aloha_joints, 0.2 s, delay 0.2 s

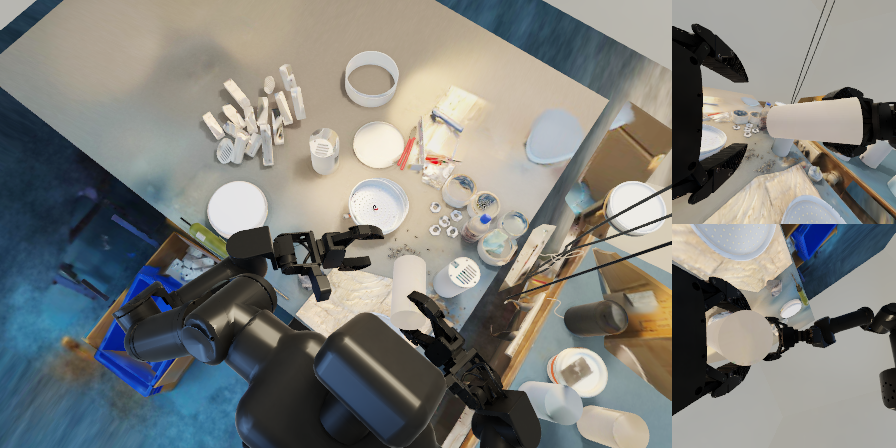R joints 20 -33 11 -113 34 -50 29, 251 -1 252, 23 96 -16, 49 3 87, 79. L joints 35 33 3 -121 -46 -27 -15, 338 126 217, 68 -68 -29, -44 -6 -89, 105. Camera 60 57 1280, 23 18 -96, 60 -80 0
[0.615, 0.575, 0.054, -2.118, -0.805, -0.464, -0.260, 1.00, 0.352, -0.579, 0.186, -1.967, 0.589, -0.865, 0.498, 0.75]

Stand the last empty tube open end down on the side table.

[0.646, 0.585, 0.078, -2.127, -0.795, -0.476, -0.253, 1.00, 0.645, -0.617, -0.007, -2.046, 0.458, -0.805, 0.440, 0.58]
